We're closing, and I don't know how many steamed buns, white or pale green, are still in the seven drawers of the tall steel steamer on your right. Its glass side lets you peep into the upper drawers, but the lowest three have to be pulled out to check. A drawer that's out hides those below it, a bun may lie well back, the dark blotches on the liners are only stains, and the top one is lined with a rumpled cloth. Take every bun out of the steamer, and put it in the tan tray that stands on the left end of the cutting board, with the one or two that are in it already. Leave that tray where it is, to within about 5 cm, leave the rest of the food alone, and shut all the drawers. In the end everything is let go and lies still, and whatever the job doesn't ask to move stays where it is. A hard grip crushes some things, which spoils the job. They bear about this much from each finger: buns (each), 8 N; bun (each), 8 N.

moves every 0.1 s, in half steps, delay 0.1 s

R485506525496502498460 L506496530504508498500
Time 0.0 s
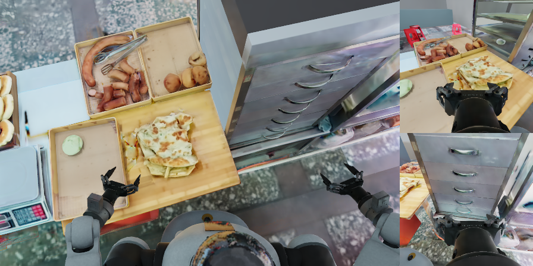C573 R625775305471557577593498536102e599746175 L430776304526559577596496471102e422726158

R471514548492504498460 L511492559508518496500
R459510558494502498460 L510492568508520498500e411520563
R461510558494502498460 L506494566508518498500e413508565
R459512560492502496460e534508536 L508494566508518496500
R461510558494502496460e561476525 L507496564508518496500
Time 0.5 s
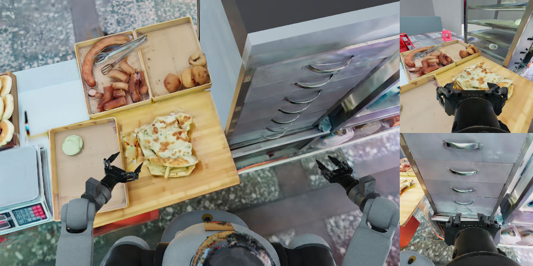C573 R619779317475563573595500532042e605747181 L433773319539552576590496456102e406730171

R459510556494502498466 L508496566508518496500
R461520552490502497480 L508496570508518496500e432498582
R460528542486498495495e623394549 L506494566508518498500e436490580
R458524546488500497500e600416571 L503498564508518498500
R465522548490502495500 L506496566508518496500
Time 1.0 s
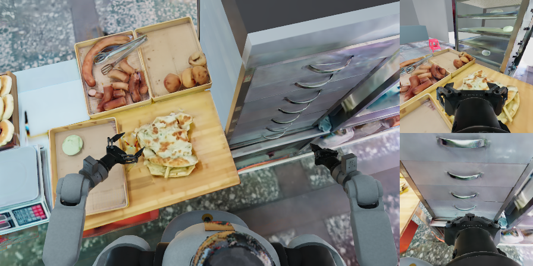C573 R609782332479568570596501528000e630729189 L436771336554545571581497441102e391732191

R468518546492502494500 L503498562508516496500
R480510531e543458560 L500500540504510498500
R483508525496500498500e535460552 L500502530502508500500
R487512525494500498500 L504498532504508498500
R485508527496500498500 L502496532504508498500
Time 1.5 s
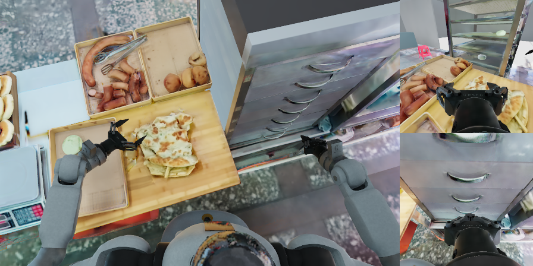C573 R602786342482573566597501526000e643717207 L438769349564539566572499431102e384733208

R491504523 L501500524502506498500
R491502519498502498500e524458543 L499498522502506500500
R495504514e528446545 L501500516
R499504510 L499498514502504500500
R496506508496500498500 L501498512
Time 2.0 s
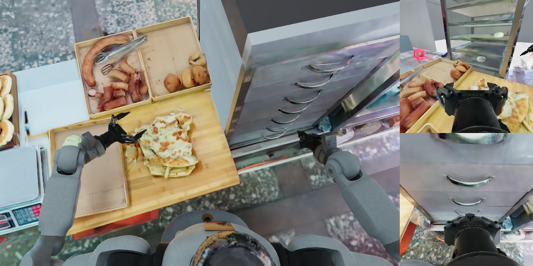C573 R600786346483574565597500525000e647712216 L439769353567537564569500428102e383734215

R497502510e512476527 L499500512502502498500
R495500512e514468529 L503500512
R500502508 L501500510500502500500
R500502506 L500498506
Re502492506
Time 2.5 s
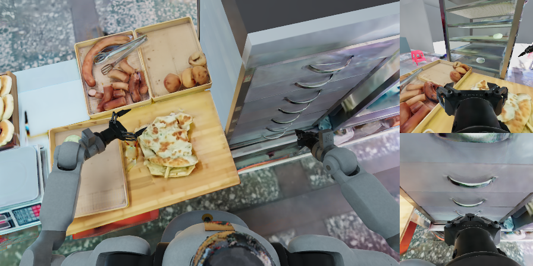C573 R599787348484575564597500525000e649709220 L439769356569536563567500426102e383734218

Re502492506
hold
hold
hold
R494500530
R487502559
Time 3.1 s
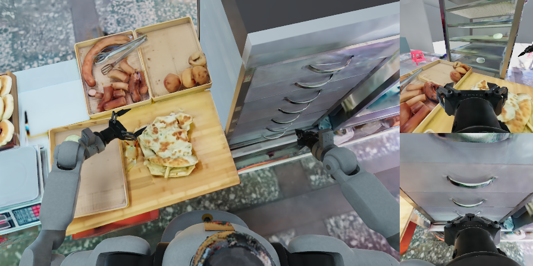C573 R599787349484576564597499525000e649710222 L439769356569536563567500426102e382734218

R481498559
R483512555e493522552
R485532557e489522559
R492526536
R495522518
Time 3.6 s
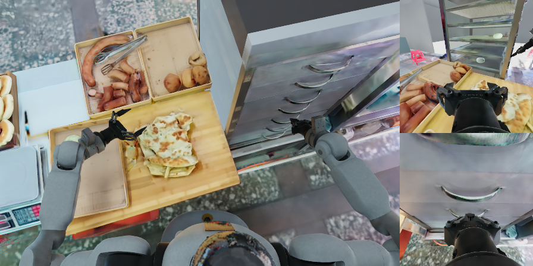C573 R596791362484575564597499525000e645720233 L439769356569536563567500426102e382734219

R495526512
R493536510e499496522
R494536508e503488524
R511524473
R517510441
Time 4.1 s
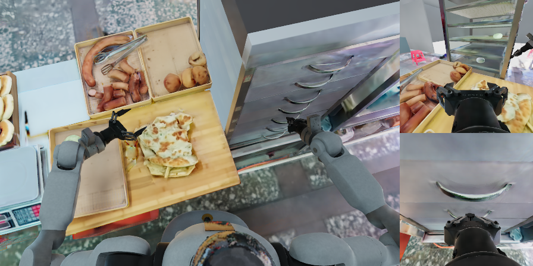C573 R595797365483574565597500525000e645720236 L439769356569536563567500426102e382734219

R515512437
R514520429492500498500
R516522419492500498500e522422471
R517522413494498498500e521412475
R517522411494498498500 L508472504502504498500
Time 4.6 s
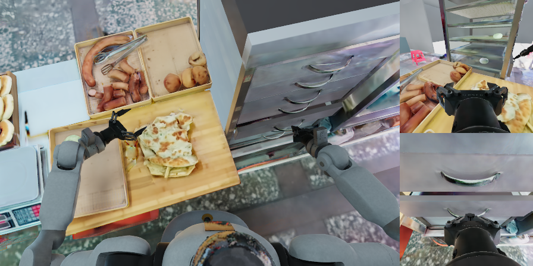C573 R599795353484573567597500524000e650706229 L439769356569536563567500426102e382734219

R517522411492500498500 L518444507502506498500
R519522409492500498500 L521428511504506498500
R510524435492498498500 L516452505504504498500
R510524435492498498500 L514456505502504498500
R514520425494500498500 L520442507502506498500
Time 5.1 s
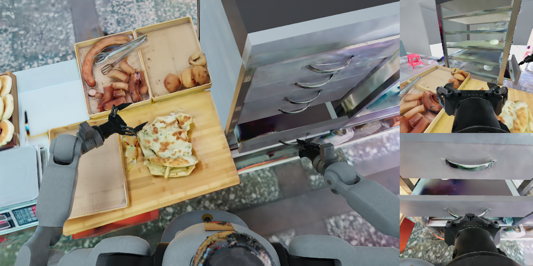C573 R602795339484573567597499524000e652686226 L443757357572534560564500423102e381732222

R517520409492500498500 L525424511504508498500
R510522431490500501500 L516456505
R512524431490500499500 L516458503502504498500
R516520421494500500500 L520446505502504498500
R517520407492500498500 L525428509504506498500
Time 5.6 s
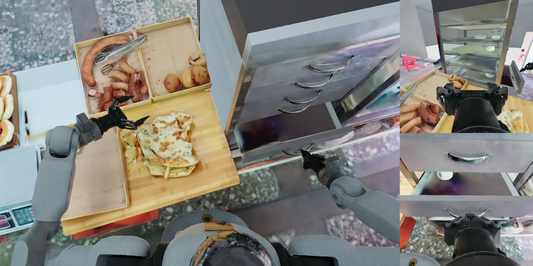C573 R606795326484572567597499524000e651672227 L447744359575532558561499421102e379730227

R510522431490500499500 L516456505
R510522431492500500500 L516458503502504498500
R516518421494500500500 L520446505502506498500
R519518407492500498500e485452525 L523428509504508498500e482462531
R512520431490500499500e489470521 L514456505e483464517
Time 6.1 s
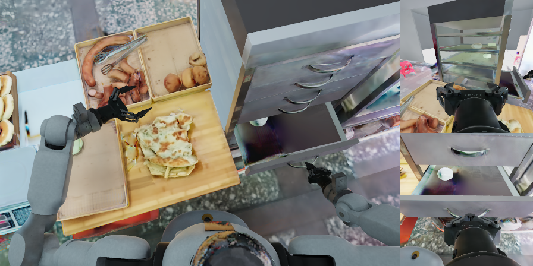C573 R609795312483572567597499525000e648661229 L452729361579529554557500418102e377727233

R512520431490500499500 L510462507502502500500
R516516423494502500500 L519448509502504498500
R517516415492502500500 L521434511504506498500
R512516433492500498500 L512458505e487466517
R511516441492500498500 L510470505e486462509
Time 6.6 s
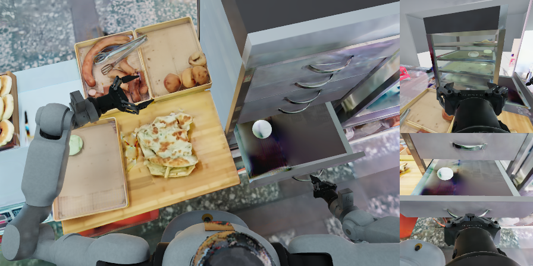C573 R612795300484573567597499525000e646654232 L457716363582526551553500415102e375721240

R511514445492502500500 L508472506500502500500
R511514447492502500500 L510468503
R509514451494500500500 L506474506502502498500
R508514458494500498500e501500486 L508480504e492476506
R508514462494500498500e501500482 L506486502e490468503
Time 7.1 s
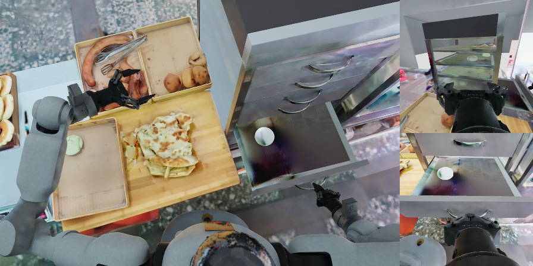C573 R614795292483573566597499525000e645652233 L459708364583525550551500414102e374716243

R506514468494502500500 L502488502500502500500
R504514470494502500500 L506488502
R504514470494502500500 L504490504e496484504
R506514470494500500500 L504490502e494478500
R506514468494500498500e501500482 L500490504
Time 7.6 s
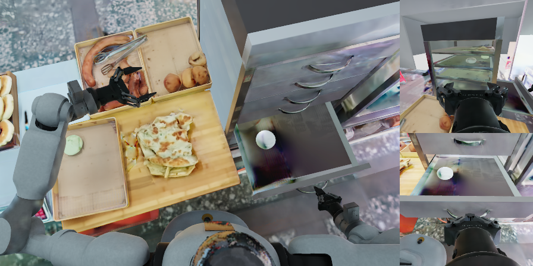C573 R615795289483573566597500525000e645652231 L460705364584524549550500413102e372711244

R504514472494500498500e501502482 L502494502
R503512478494502500500
R501512484494502500500
R501512484
R501512484
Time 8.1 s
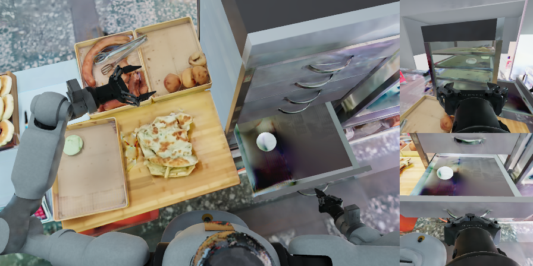C573 R615796287484573566597499525000e645652229 L460704364584524549550500414102e372710244

R501512484
R501512484
R501512484
R501512484 L519522489500504502500
R501512484 L537542476498506504500
R501512484 L544550470498506504500
R501512484 L544548468498506506500
R501512484 L546550467498506506500e496488492
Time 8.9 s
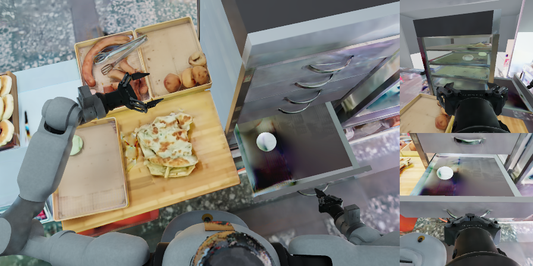C573 R615796287484573566597499525000e645652229 L466712360585527546548500412102e372711243

R501512484 L544546470498506506500e496488494
R501512484 L544550468496506506500
R501512484 L544548468498506506500
R501512484 L544548468498508506500
R501512484 L546548467498508506500
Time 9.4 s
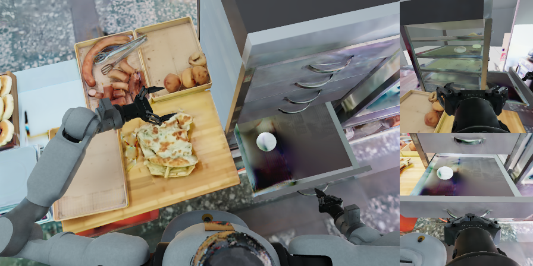C573 R615796287484573566597499525000e645652229 L477724353585533542544501410102e372711242

R501512484 L546548469498506504500
R501512484 L544546468496506504500
R501512484 L544548468496506506500
R501512484 L544548468498506506500
R501512484 L544546468498506504500
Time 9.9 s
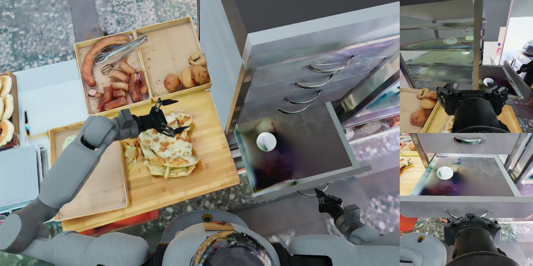C573 R615796287484573566597499525000e645652229 L488737346585538537539501408102e374716243

R501512484 L544548468498506504500
R501512484 L546548467498506506500e507512512
R501512484 L544546468496506506500e507510514
R501512484 L542546470498508506500
R501512484 L544546470498506504500
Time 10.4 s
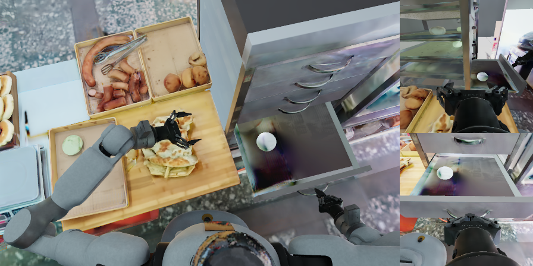C573 R615796287484573566597499525000e645652229 L499750338585543532535502406102e376720245

R501512484 L542544470496506504500
R501512484 L544546470496506504500
R501512484 L545548472498506506500
R501512484 L545544472498506506500e515518519
R501512484 L547540473498506504500e517518523
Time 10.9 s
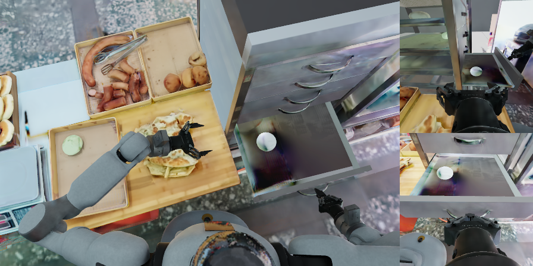C573 R615796287484573566597499525000e645652229 L510762331584548527530501405102e381728249

R501512484 L549544475498506504500
R501512484 L549544477498506504500
R501512484 L551540487498504504500
R501512484 L558536495498504504500
R501512484 L558534495e534522542
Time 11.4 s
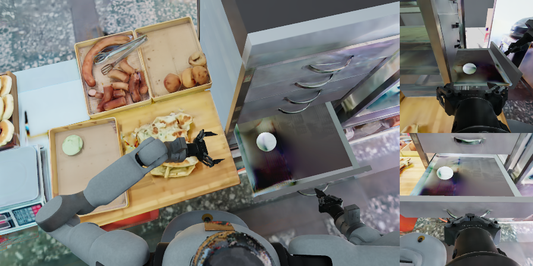C573 R615796287484573566597499525000e645652229 L523773325583551522525500403102e388736255

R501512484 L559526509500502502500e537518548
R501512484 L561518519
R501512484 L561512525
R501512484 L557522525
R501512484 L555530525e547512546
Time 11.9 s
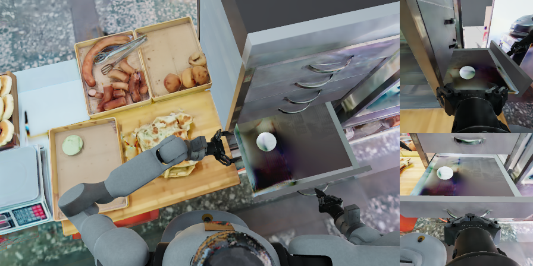C573 R615796287484573566597499525000e645652229 L540778328583552520524500403102e399743265

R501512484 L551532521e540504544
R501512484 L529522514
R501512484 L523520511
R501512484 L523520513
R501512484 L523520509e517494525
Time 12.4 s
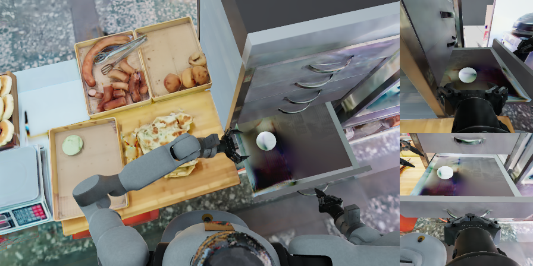C573 R615796287484573566597499525000e645652229 L550784331583552520524500403102e407745272

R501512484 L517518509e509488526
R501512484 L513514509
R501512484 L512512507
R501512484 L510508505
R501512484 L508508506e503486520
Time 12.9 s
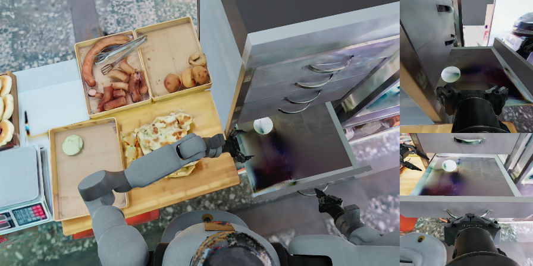C573 R615796287484573566597499525000e645652229 L554788332583552520524500403102e411745276

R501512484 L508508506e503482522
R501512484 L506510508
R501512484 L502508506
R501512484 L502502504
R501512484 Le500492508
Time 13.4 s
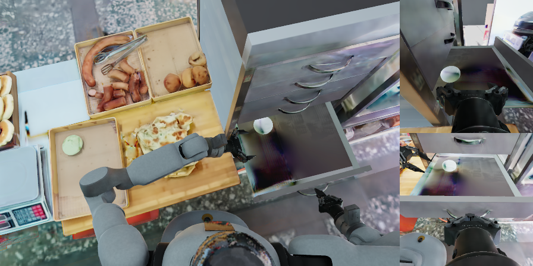C573 R615796287484573566597499525000e645652229 L556790333583553520524500403102e412743279

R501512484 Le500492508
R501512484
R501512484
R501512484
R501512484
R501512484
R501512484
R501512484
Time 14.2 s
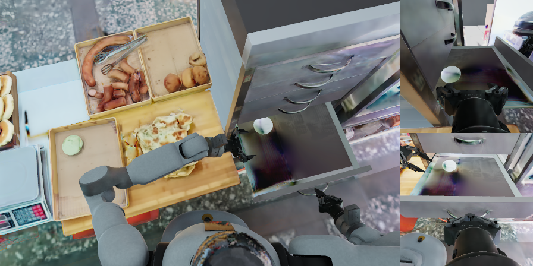C573 R615796287484573566597499525000e644651229 L556790333583552521524501403102e412742280

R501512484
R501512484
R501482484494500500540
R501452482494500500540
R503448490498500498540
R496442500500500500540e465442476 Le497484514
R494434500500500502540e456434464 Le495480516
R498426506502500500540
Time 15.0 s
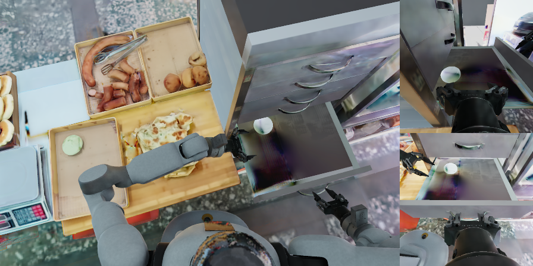C573 R616785284484576563597500525059e638639227 L556790333583552521524500403102e411741281

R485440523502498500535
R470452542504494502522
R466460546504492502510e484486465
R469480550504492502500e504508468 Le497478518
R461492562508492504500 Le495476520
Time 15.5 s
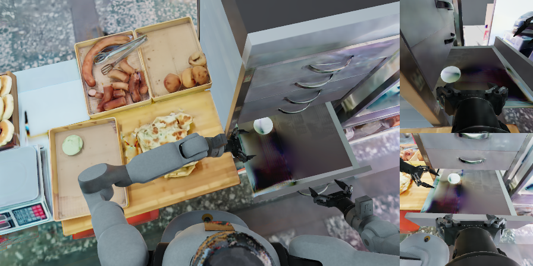C573 R612773291481575564596500528102e630629222 L556790333583552520524500403102e411740282

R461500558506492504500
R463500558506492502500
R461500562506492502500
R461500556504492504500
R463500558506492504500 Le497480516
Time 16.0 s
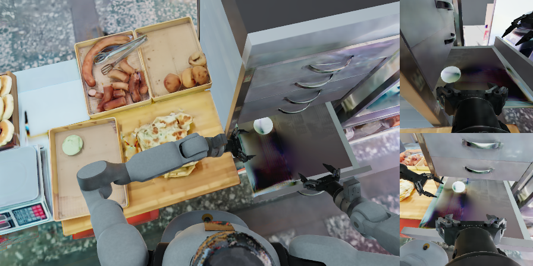C573 R602773306476571566594500535102e636638221 L556790333583552520524500403102e410738283

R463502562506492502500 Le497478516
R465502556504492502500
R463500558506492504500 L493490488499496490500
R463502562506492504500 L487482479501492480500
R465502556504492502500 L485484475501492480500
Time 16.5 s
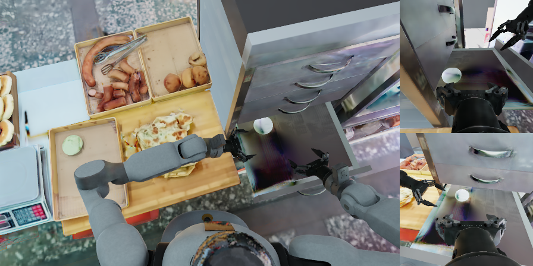C573 R594773321470568567591500541102e644650222 L555788333585548523526500403102e408736283

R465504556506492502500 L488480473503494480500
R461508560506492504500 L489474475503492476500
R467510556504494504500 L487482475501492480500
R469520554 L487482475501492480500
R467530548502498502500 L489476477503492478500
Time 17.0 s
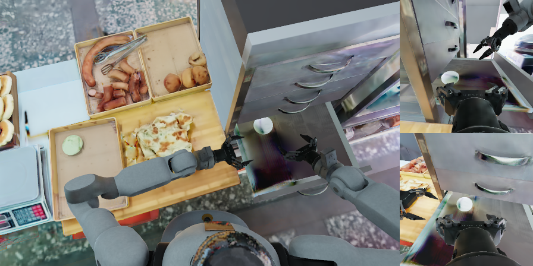C573 R585776335465565567588500547102e650670225 L551783327590531530532497405102e400739272

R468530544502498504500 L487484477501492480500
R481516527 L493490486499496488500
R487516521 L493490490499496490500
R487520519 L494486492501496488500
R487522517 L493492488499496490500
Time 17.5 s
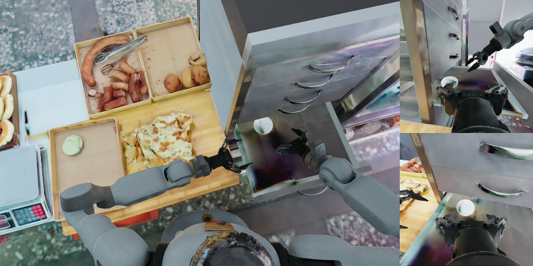C573 R580782342463565567588500548102e652689226 L549779323592517535536494407102e397741265

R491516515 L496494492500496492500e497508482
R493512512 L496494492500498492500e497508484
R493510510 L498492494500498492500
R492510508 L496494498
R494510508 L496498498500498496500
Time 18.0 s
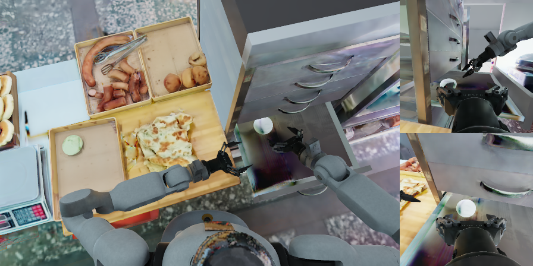C573 R578786345463564567588500548102e651698227 L548778321592511537537493408102e396743261

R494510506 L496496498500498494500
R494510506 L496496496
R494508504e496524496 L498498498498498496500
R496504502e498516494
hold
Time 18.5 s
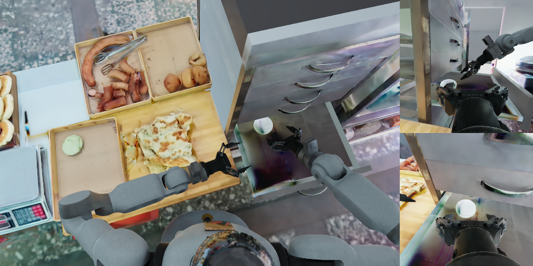C573 R577788347463564567588500548102e650703228 L547777320592508537538492408102e396743260

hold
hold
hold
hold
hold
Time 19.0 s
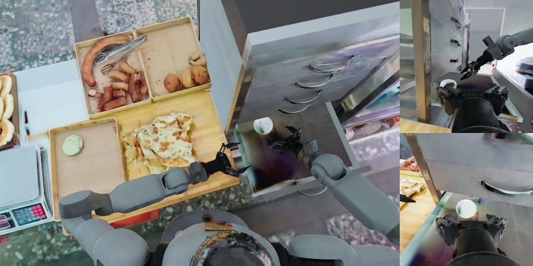C573 R577788347463564567588500548102e650705227 L547777320592508538538491408102e396743260

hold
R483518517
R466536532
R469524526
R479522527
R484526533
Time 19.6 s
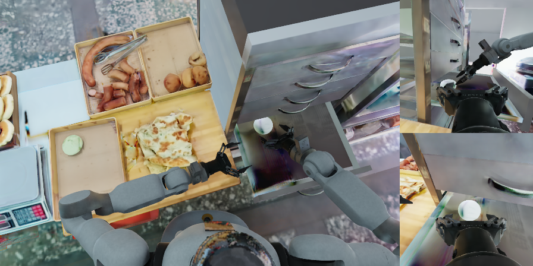C573 R571794351463564567587500548102e647716230 L547777320592508538538491408102e396743260

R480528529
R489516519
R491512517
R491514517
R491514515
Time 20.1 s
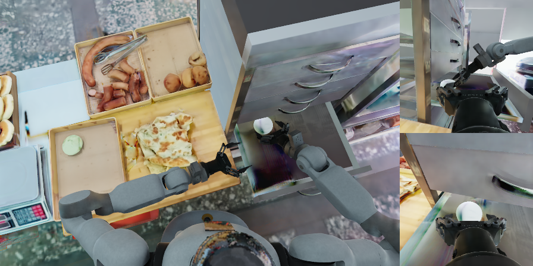C573 R568799357463564567588500548102e643724234 L547777320592508538538491408102e396743260

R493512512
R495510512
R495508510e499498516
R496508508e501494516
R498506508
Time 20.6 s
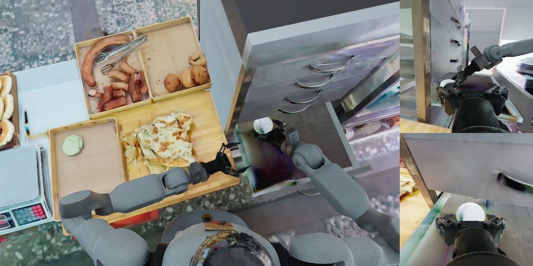C573 R566802360462564567588501548102e641728236 L547777320592508538538491408102e396743260

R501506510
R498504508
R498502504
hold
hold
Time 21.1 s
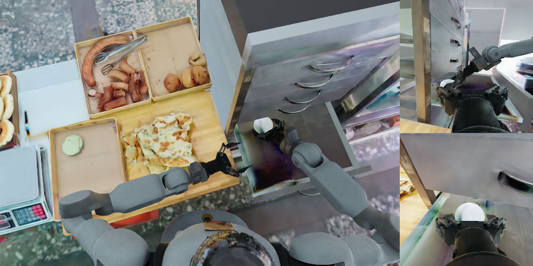C573 R566803361463564567588500548102e641728238 L547777320592508538538491408102e396743260

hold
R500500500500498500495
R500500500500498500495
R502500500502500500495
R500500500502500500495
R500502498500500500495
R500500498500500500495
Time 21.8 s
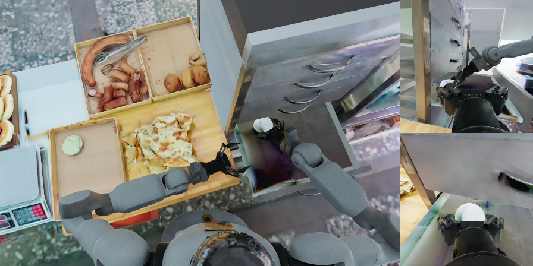C573 R566803361462564567587500549095e641728238 L547777320592508538538491408102e396743260

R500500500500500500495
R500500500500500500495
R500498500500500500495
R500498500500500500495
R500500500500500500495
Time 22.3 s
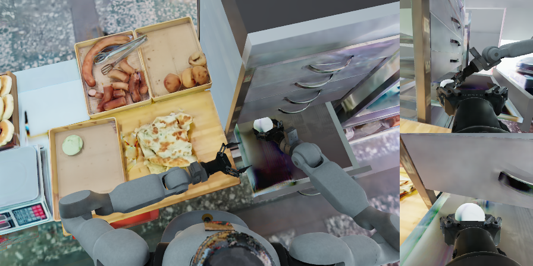C573 R566803361462564567587500549087e641728238 L547777320592508538538491408102e396743260

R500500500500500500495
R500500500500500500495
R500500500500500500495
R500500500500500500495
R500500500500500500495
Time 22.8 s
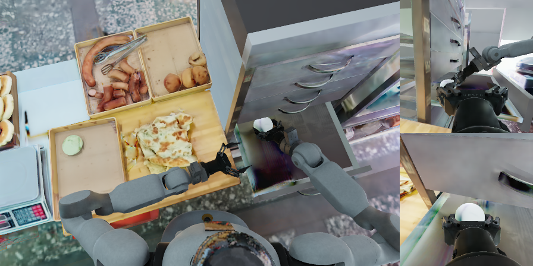C573 R566803361463564567587500549080e641728238 L547777320592508538538491408102e396743260

R500500500500500500495
hold
R500500500500500500509
hold
hold
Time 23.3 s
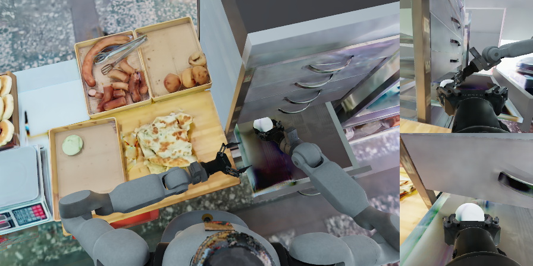C573 R566803361463564567587500549077e641727238 L547777320592508538538491408102e396743260

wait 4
R509484477
R516468455
R517460441
R511462437
R505472446
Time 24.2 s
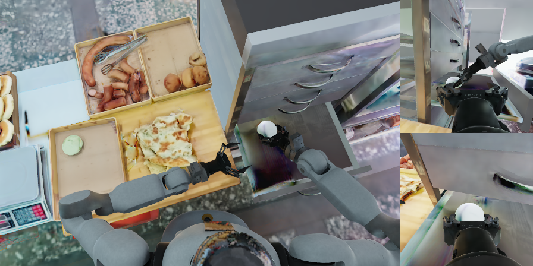C573 R569797352463564567588500548078e646718232 L547777320592508538538491408102e396743260

R507466442
R510454429498500498500
R490444426490506493500
R462436430483508491500
R458450460492502496500
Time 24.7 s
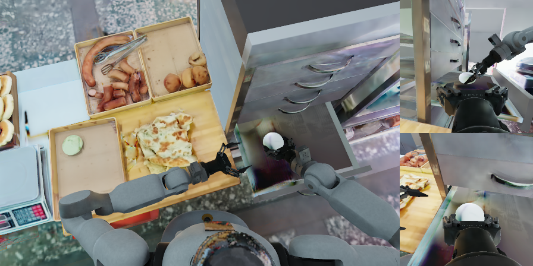C573 R570788335468570564590500544078e651699227 L547777320592508538538491408102e396743260

R479474491
R500496502
hold
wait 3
L529500508
L557500517
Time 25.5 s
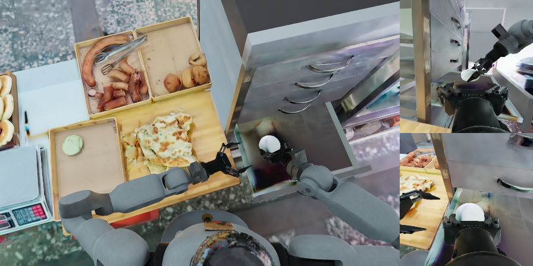C573 R566784332469571563590500544078e651697227 L548777321592508538539491408102e397743260

L557498517
L551506521
L553510523e551534511
L551506521e550532507
L527506515
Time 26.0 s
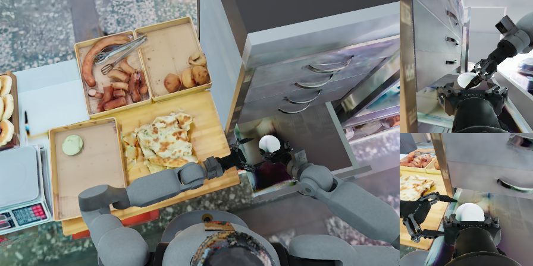C573 R566783332469571563590500544078e651697227 L563777325592507538538491408102e409750266

L521508511
L525506513
L527502513
L519506511
L513506509
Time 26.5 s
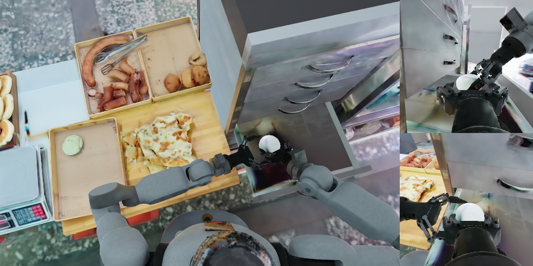C573 R566783332469571563590500544078e651697227 L570778328592507538538491408102e415754268

L510504507
L510504505
L512504505
L512504505
L510502505
